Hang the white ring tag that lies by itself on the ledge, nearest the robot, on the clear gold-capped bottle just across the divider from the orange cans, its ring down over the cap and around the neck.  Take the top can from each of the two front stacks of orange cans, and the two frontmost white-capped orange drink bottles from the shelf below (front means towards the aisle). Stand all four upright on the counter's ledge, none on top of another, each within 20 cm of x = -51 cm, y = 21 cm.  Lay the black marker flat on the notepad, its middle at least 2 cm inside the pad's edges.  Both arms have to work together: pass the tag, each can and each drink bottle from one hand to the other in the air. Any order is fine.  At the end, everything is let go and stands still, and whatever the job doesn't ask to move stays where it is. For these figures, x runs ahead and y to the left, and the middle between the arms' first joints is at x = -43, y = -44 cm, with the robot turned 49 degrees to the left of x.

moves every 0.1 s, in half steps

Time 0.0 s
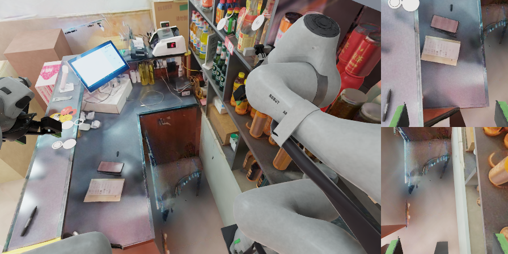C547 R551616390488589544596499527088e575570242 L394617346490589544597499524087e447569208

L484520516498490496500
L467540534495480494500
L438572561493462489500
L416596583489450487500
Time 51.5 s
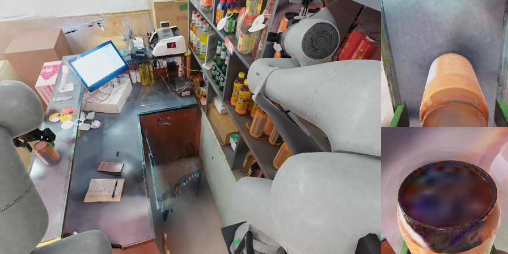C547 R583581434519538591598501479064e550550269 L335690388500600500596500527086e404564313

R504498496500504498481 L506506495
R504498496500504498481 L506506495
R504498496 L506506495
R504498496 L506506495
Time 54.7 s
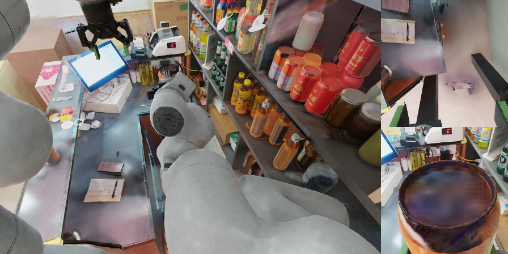C547 R478617410489540591599496514065e524570252 L441587405505600502599495515087e431547289

R414496505503488510490 L614492512495494511500
R448482505503492510490 L611498509495494511500
R470472505505496510490 L607502507497492510500
R484468504505496510490 L585512505497492510500
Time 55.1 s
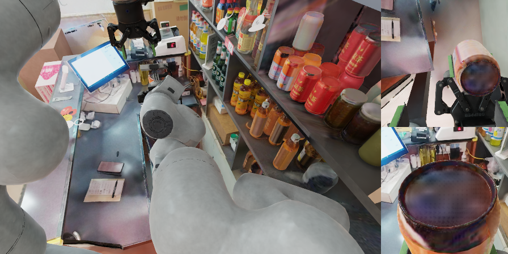C547 R470620410486540591598496517065e520570254 L462588406505600500599495515087e434548293

R490466501505498510490 L563520506497492510500
R492466501505498510490 L537528508499492510500
R492466501505498510490 L521532510501492510500
R492466501505498510490 L503524512503492510500
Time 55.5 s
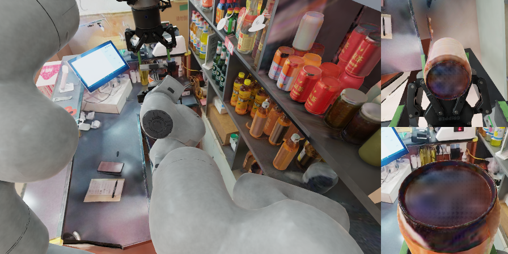C547 R470620410486540591598496517065e520570255 L472592406505600499599495515087e437549295

R492466501505498510490 L493516507503494512500
R492466501505498510490 L484508504503494512500
R492466501505498510490 L482502502503494512500
R494472501505498506490 L482502502503492510500
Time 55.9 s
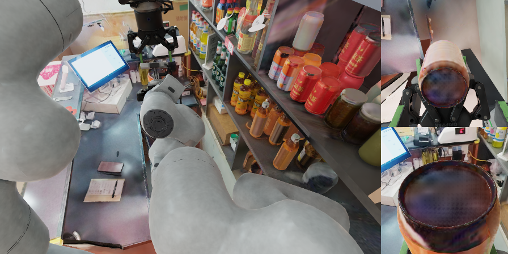C547 R469618410485539591599499517065e520570255 L472593407505600499599496515087e437549296

R496478500 L482502502503492510500
R500486500 L482502502503492510500
R502490500 L482502502501494510500
R504492498 L482502502501494510500
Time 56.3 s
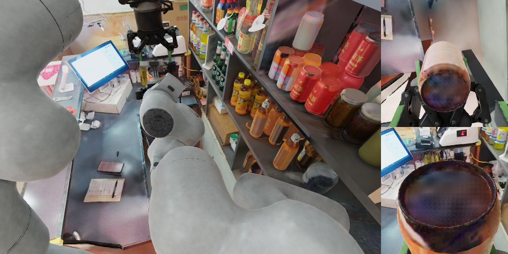C547 R469617410484538591599500517065e520570255 L472593407504600499599497516087e437549296

R504492498 L486502499501494508500
R504492500 L488500499501496508500
R504492500 L490502499501496508500
R504492498 L490500499501496508500
R504492498 L490500499501496508500
R504492498 L490500499501496506500
R504492498 L490500499501496506500
R504492498 L490500499501496506500
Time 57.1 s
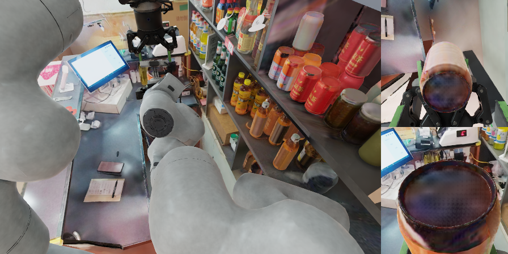C547 R469617410484538591599500517065e520570255 L471593407503600499599497516087e437549296

R502492498 L490500499501496506500
R502496498 L490500499501496506500
R500498496 L490500499501496506500
L492500499501496506500
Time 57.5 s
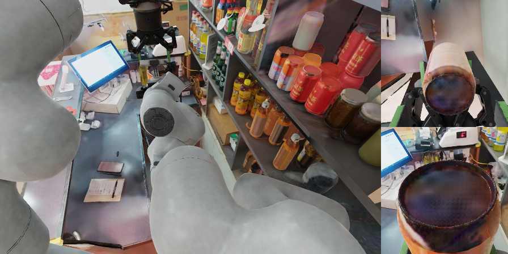C547 R469616411484537591598500518065e520570255 L471593407502600500598498517087e437549296

L494500497
L498500496
L498500496
L498500496
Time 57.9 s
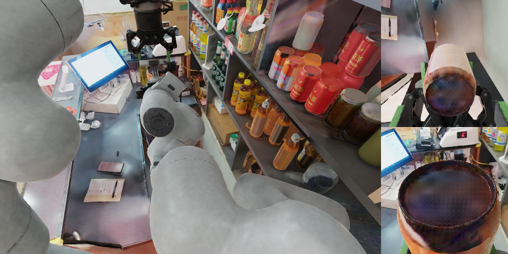C547 R469616410484537591598499518065e520570254 L470593407501600500598499518087e437549296

L498500496
L498500496
L498500496
R504502500 L498500496
R504502500 L498500496
R504502500 L498500496
R504502500 L498514496
L498526496
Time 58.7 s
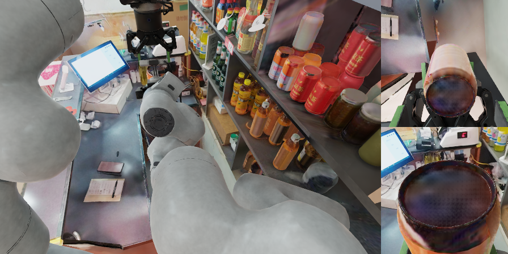C547 R469616410484537591598499518065e521570254 L470594407500600499598500518087e437549296

L498536496
L500540498
L498540498
L498540496
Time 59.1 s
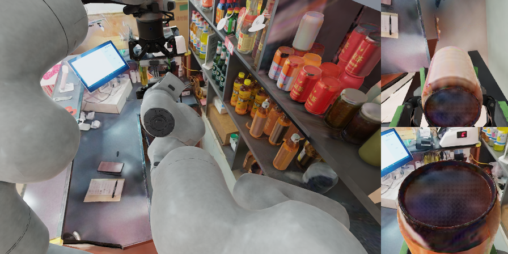C547 R469616410484537591598499518065e521570254 L470600407499600498598501518087e437549295

L497536494
L497534494
L498522496
L496510496
